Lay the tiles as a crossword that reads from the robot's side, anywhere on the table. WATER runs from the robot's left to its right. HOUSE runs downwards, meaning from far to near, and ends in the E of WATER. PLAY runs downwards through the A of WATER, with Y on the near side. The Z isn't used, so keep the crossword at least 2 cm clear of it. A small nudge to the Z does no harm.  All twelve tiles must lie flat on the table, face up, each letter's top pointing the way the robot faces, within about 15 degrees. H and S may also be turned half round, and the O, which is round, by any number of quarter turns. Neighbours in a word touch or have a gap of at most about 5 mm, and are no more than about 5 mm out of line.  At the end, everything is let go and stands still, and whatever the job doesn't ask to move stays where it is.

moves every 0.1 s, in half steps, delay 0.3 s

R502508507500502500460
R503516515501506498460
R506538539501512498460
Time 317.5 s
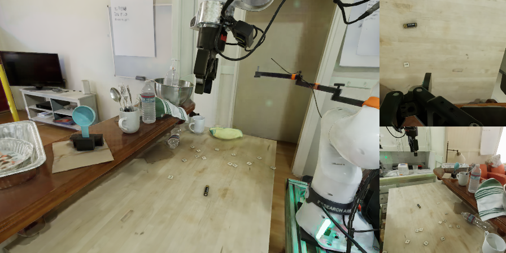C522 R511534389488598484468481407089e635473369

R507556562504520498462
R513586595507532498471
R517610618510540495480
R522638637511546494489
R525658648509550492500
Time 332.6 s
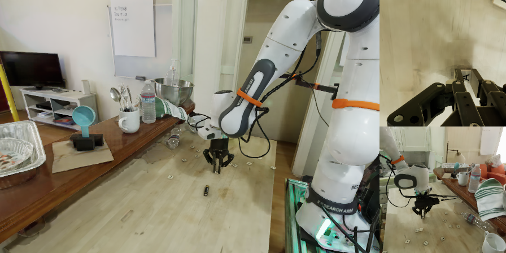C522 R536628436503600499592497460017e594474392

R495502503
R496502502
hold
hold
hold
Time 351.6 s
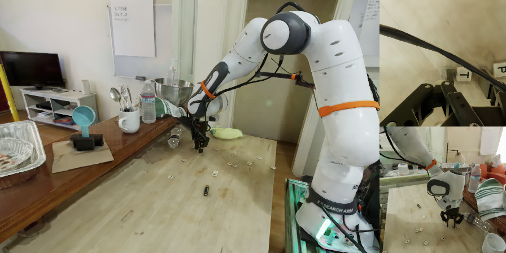C522 R520629483500600500451500587037e574489410

R501500498500500500483
R501500498500500500484
R501492498500500500484
R501486498
R501464498
R501444498
R510430482500494500490
R522424466498488499490
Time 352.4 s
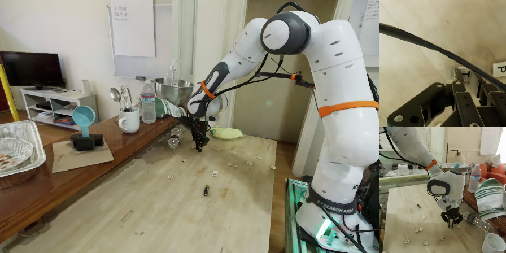C522 R520629484500600500451500587017e574489410

R542438433498474496490
R558454402498462493490
R578476364498446493490
R588490336500434494490
R591506330501430496490
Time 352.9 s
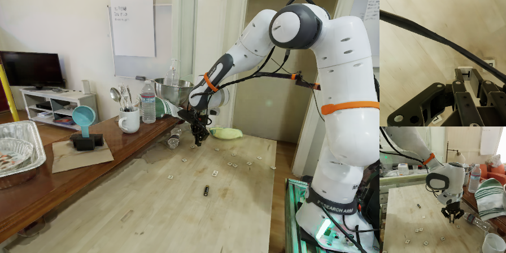C522 R519620482497600501445498584017e579485406

R591518330501430498490
R578526354503440500490
R568530379503450500490
R551524417504464501490
R537516445503476500490
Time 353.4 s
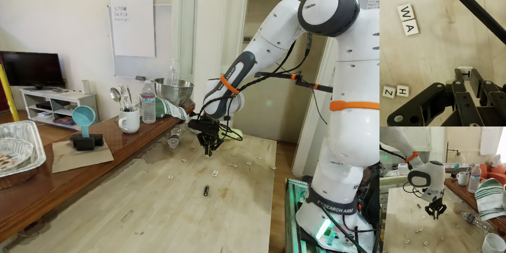C522 R531622457500600498418501557017e590477397

R523506470503486500490
R514498483503492500490
R509494489503494500490
R508492491
R509492489
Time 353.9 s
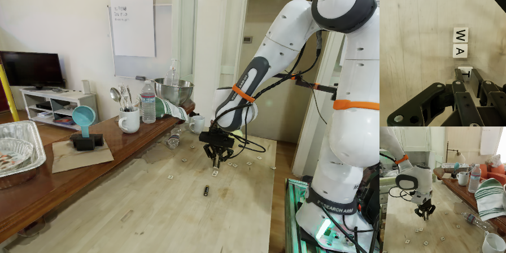C522 R538627445500600499409500542017e594475393

R509494489
R508494491
R507496492
R504496498
hold
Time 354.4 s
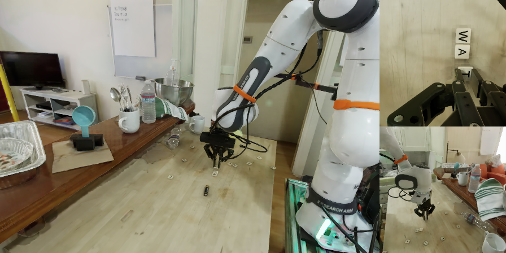C522 R538627444500600499408500539017e595474393

hold
hold
hold
hold
hold
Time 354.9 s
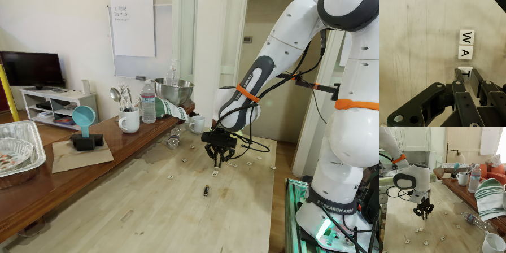C522 R539626443500600500408500539017e596474392

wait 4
R500510503
R500516503
R500520503
R497522503
R497518500
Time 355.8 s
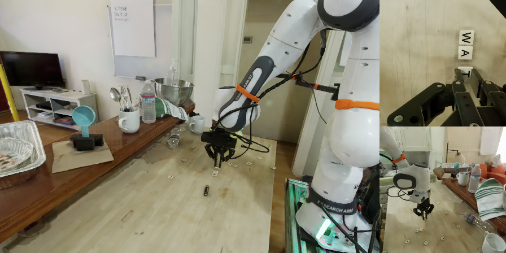C522 R539626443500600500408500540017e596474392

R496514499
R493510496
R491508495
R493506496
R493504496
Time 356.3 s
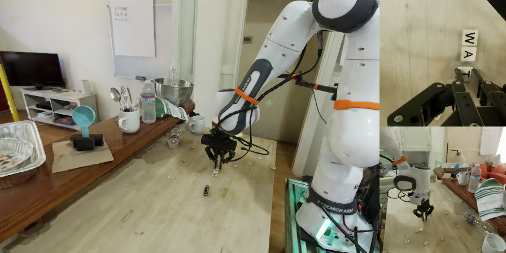C522 R539628443500600500408500539017e594475393

R494504498
R494504498
R494504498
R494504498
R494504498
R494502498
R496502499
hold
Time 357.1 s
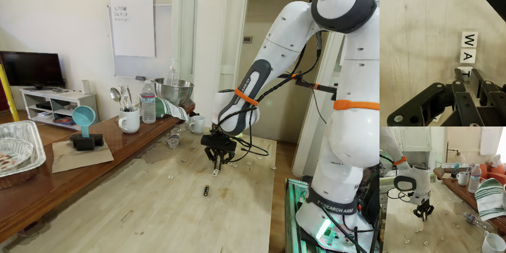C522 R539629443500600500408500539017e593475393

hold
hold
hold
hold
hold
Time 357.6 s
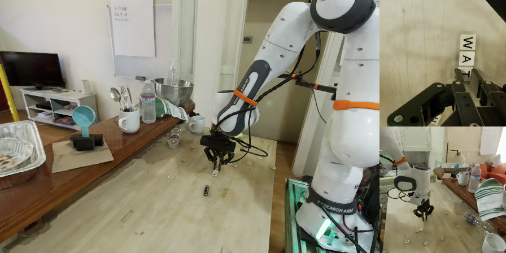C522 R538629442500600500408500540017e593475394

hold
R502498501500498500522
R502498501500498500522
R502496501500498500522
R502494501500500500513
R503492500
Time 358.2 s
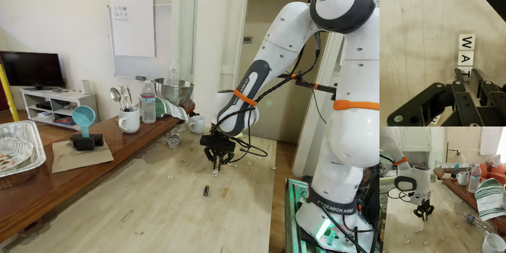C522 R538629442500600500408500540021e593475394

R503488500
R503482500
R504474498
R504454498
R507436498
R512428508498512499500
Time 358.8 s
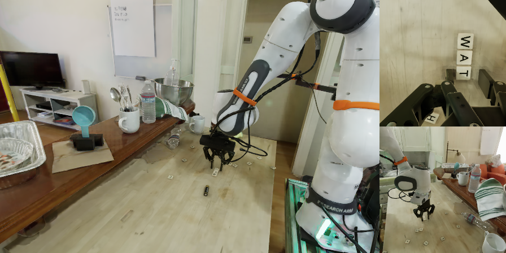C522 R538629443499600500408499540039e593475393

R517426520500524497500
R525442545500550497500
R530458566500570494500
R536476597500598494500
R537486616498616493500
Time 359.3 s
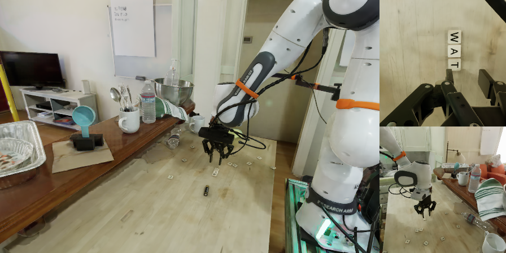C522 R536621445497600500411498545039e598473391

R535500631497632495500
R532510638495640493500
R525528633494636495500
R522542627494630495500
R516552607495610493500
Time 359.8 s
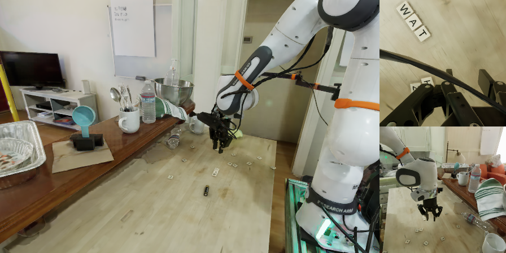C522 R541616463497600502455497589039e599474394

R514558588495594493500
R507548562495566493500
R504536541497546495500
R503518524497528497500
R502504513498518499500
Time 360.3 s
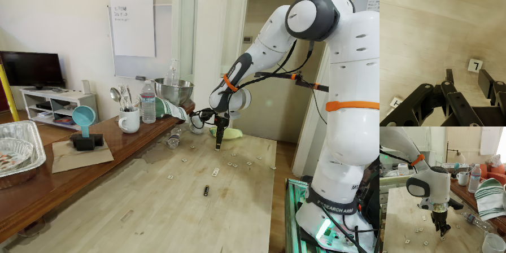C522 R544623483498600501523499597039e588480405

R503494508498512499500
R505492504498510499500
R506492502498508499500
R507492501498508499500
R507494501498506499500
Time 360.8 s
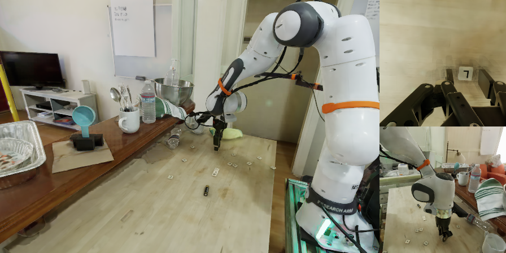C522 R544627487499600501535499594039e583484409

R504494498
R503494497
R501496496
R501496496
R500496497
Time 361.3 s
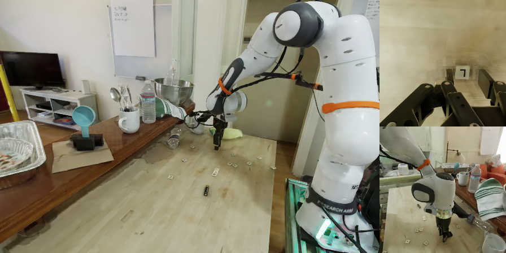C522 R544627488499600501538500592039e583484409

R500496497
R501496498
R501496498
hold
hold
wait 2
